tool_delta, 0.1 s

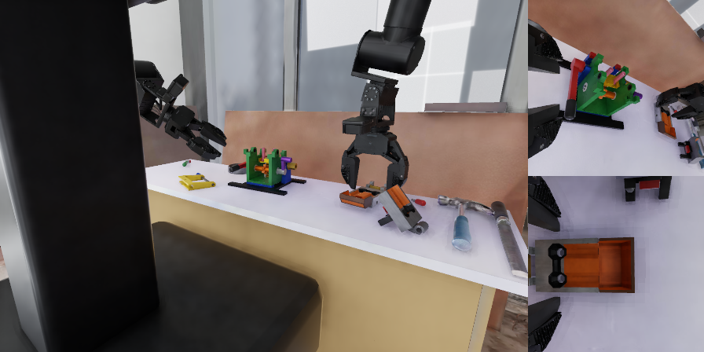R 270 220 662, 0 100 1, -71 -1 71, 82. L -129 120 803, 81 58 13, -20 47 -86, 40. Camera 231, 0 25 97, 100 0 0

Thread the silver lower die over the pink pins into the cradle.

R500502507500500500499 L500500500500500500501
